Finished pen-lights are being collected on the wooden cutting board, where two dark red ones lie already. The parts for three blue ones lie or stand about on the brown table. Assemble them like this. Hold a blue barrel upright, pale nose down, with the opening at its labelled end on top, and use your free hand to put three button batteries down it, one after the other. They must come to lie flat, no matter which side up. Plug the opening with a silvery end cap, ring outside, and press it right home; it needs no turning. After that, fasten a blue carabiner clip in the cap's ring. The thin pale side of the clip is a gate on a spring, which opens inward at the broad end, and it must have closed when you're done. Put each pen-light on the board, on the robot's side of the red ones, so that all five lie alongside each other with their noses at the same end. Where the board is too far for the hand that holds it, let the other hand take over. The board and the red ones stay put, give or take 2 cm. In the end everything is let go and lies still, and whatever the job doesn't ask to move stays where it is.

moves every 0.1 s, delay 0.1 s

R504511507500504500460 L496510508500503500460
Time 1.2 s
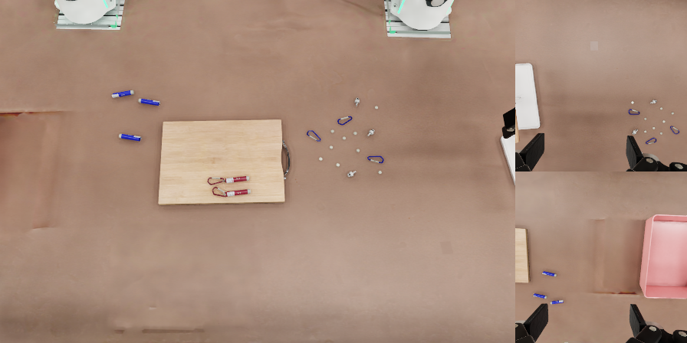C572 R359641329497600506400498495089e364596441 L621667323498600501400498502089e625594441

R508522514500509500460 L492520516499506500460
R513532522499513500460 L488530524498510500460
R517537530499516500462 L485534531498512500460
R520538536498516499477 L485533537497513500471
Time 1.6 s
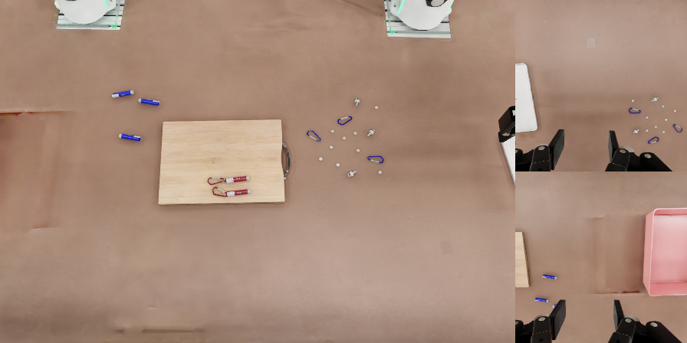C572 R360648331497600507400497503053e364595443 L618674325498600502400498506049e625593442

R517526532498512499486 L489520532497510500478
R517526532497513499500 L490519532496510500494
R518527532497514499500 L490520533496511500500
R520533533497516498500 L488526535496512500500
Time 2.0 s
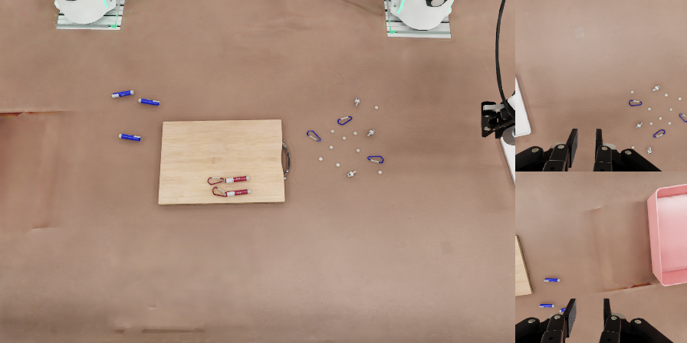C572 R364657337497600507401496516034e365592451 L615683332499600501401498516023e624592448

R517526528498512498500 L490520529497510501500
R517527529498513498500 L489521530497510501500
R518528529498514498500 L488522530497511501500
R520532531497516498500 L486526533496512501500
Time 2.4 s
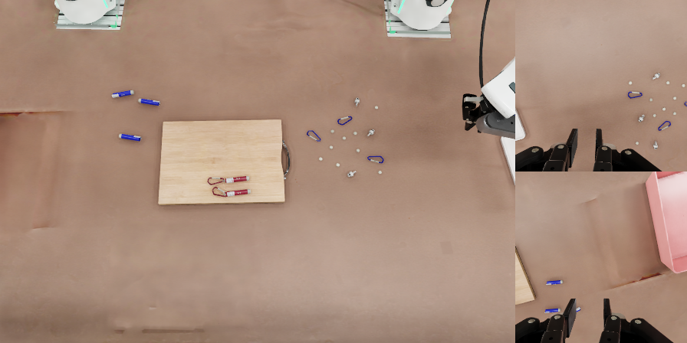C572 R367667344497600507404496528034e365591458 L612692339499600501403499525023e624591453

R518524526497512498500 L488519528496509501500
R518525528497513498500 L488520529496510502500
R519526529497514498500 L488521530496511502500
R520531531497516498500 L486525533497512502500
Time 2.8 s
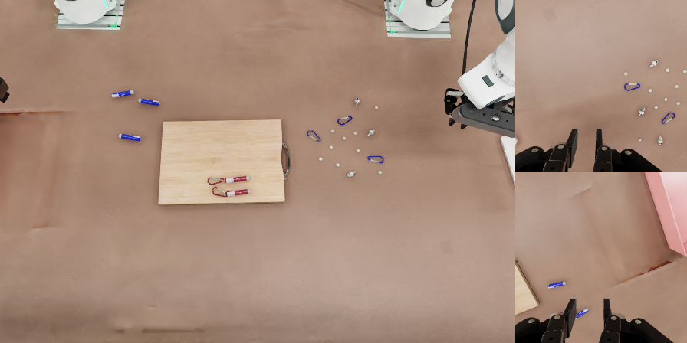C572 R371676350498600506408496540034e366590464 L608700346499600499406500534023e623590457

R517523526497513498500 L488518528497509502500
R517525527497513498500 L487519529497509502500
R518526528497514498500 L486520529497510503500
R520530530497516498500 L484524532496512503500
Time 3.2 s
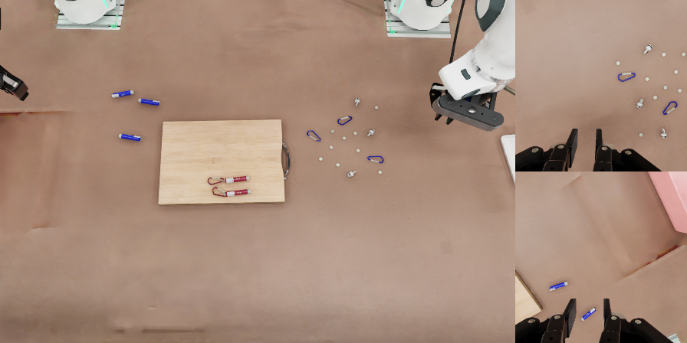C572 R374685356499600506414496551034e366590469 L605709353499600498409500542023e623590460

R517522525498513498500 L487517526497509503500
R517523526497513498500 L487518528497509502500
R517525527497514498500 L487519529497510502500
R519530529497516499500 L485524531496512503500
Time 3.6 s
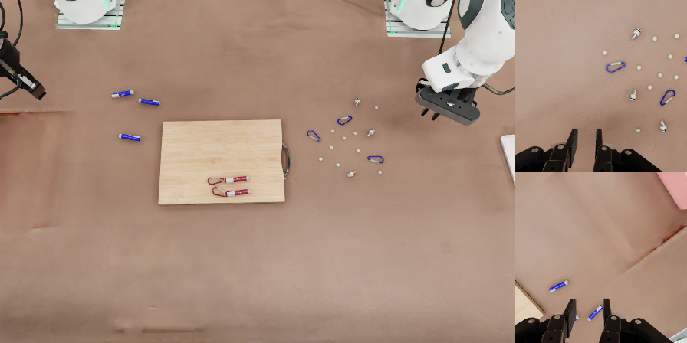C572 R378694362499600505421496562034e367590472 L602717359498600498414500550023e623590461

R516522525497513499500 L488517526497509503500
R517523526497513499500 L488519527497509503500
R517524526497515498500 L488520528497510502500
R519529529497517498500 L485524530496512503500
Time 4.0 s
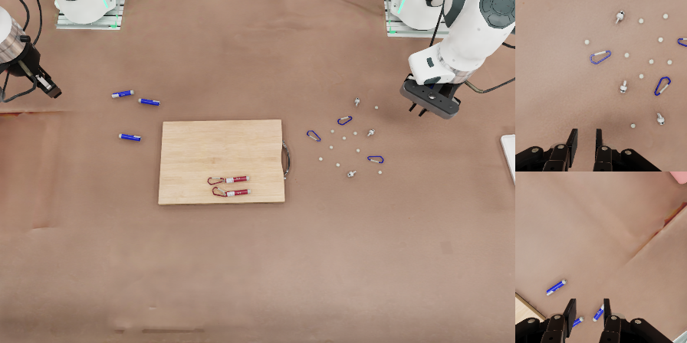C572 R382704368499600504430496571034e367590475 L599726366497600497419499558023e622590462

R515521524497513499500 L488518525497509502500
R515522525497513499500 L488520526497509502500
R516524526497514499500 L487523525497510502500
R518528528497516499500 L484528528497512503500
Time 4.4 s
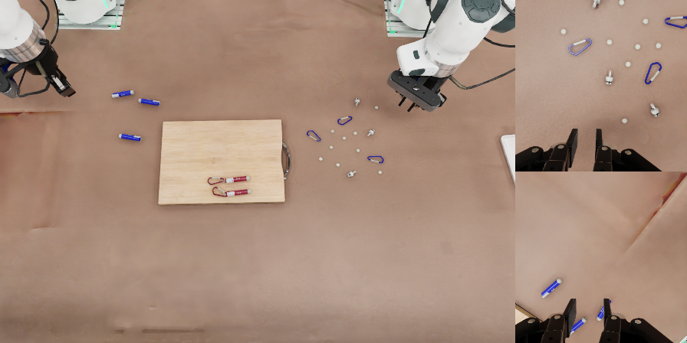C572 R385712374499600504438497579034e368590476 L596732373496600496423500564023e622590462

R515521524497512499500 L487523522498509502500
R515522525498513499500 L488527523499509502500
R516524525497515499500 L487530522499510502500
R517529527497517499500 L485535525499512503500
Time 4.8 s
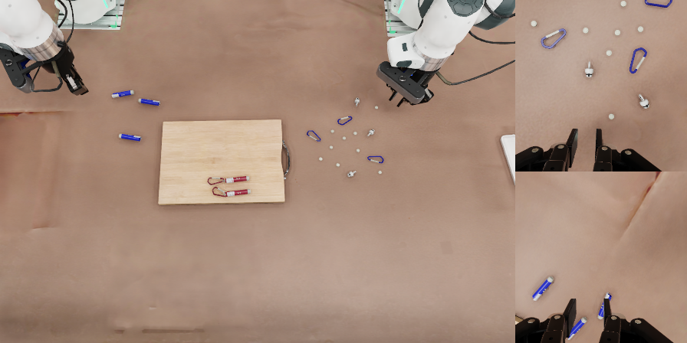C572 R389722381500600503450497587034e369590477 L592740381494600494430500572023e621590460

R514522522497513499500 L488529521499509502500
R514525523498513500500 L493524515500506501500
R515527523498514499500 L497518509500503501500
R518533525499516499500 L499514505
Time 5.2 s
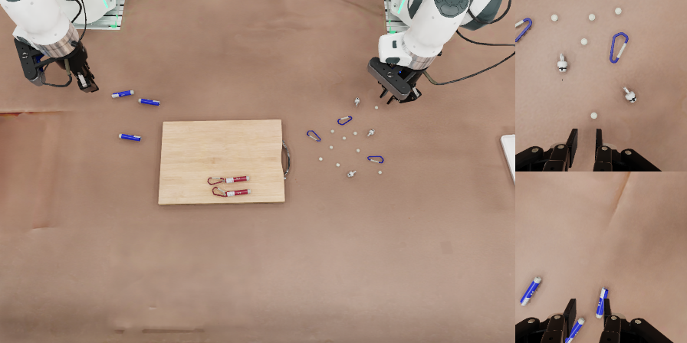C572 R392729387499600501462499592034e371590477 L589748387493600494436500577023e619591454

R516527520499512499500 L499510504
R515529519500511499500 L500508504
R514528515500511499500 L500507503
R513528514499511499500 L500506502
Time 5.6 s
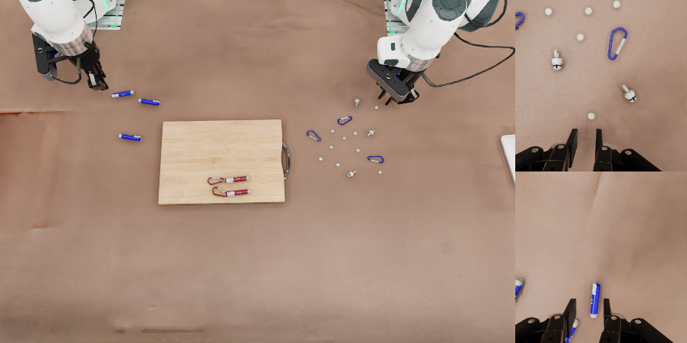C572 R395737393499600501472499596034e372590475 L589751387492600494436499577023e618591451

R512527514500510499500 L500505502
R510523512500508499500 L500505502
R508517509500506499500 L500504502
R505514505500505499500 L500503502
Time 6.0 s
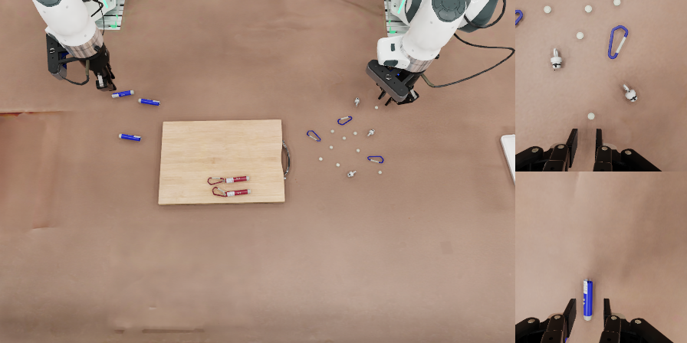C572 R398745397499600501480499598034e373590467 L589752387492600494436499577023e617592450

R503511503499503499500 L500503502
R502511502 L500502502
R501511502 L500502502
R500509502 L500501502
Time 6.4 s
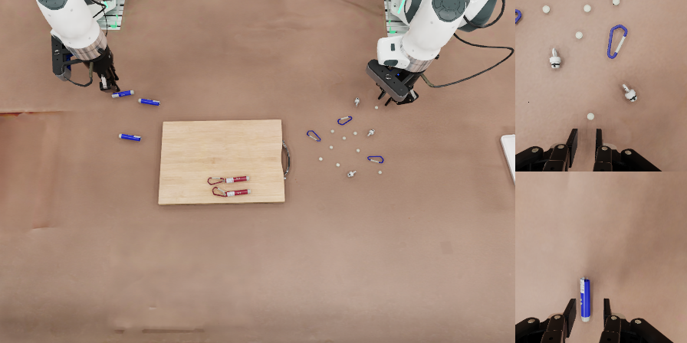C572 R399748397500600500482500598034e374590463 L589752388492599494437499578023e617592450

R499509501
R498510500
R498508500
R498506500
